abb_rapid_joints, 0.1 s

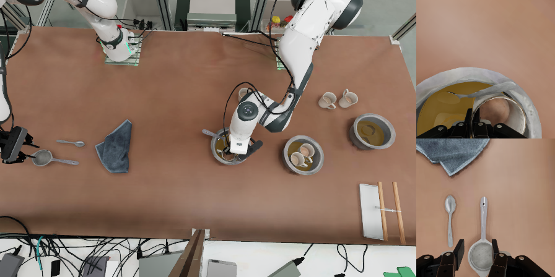R joints -26 33 11 -85 0 115 -100, 668 -714 190, -1 12 -99, 99 -11 -3, 42. L joints -28 40 -4 -92 7 138 -76, 611 140 79, 13 -1 -99, 62 -78 9, 7. Camera 881 24 1037, -32 -1 -95, -3 100 0
T_ROB_R: MoveAbsJ [-26.2,33.1,11.4,-85.0,-0.3,115.0,-100.0], vmax, fine, tool0;
T_ROB_R: g_MoveTo 41.7;
T_ROB_L: MoveAbsJ [-28.5,40.4,-3.9,-92.2,6.6,137.6,-76.4], vmax, fine, tool0;
T_ROB_L: g_MoveTo 7.2;

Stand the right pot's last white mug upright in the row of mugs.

T_ROB_R: g_MoveTo 42.0;
T_ROB_L: MoveAbsJ [-28.1,33.6,-4.4,-93.1,6.0,131.1,-75.7], vmax, fine, tool0;
T_ROB_L: g_MoveTo 0.2;
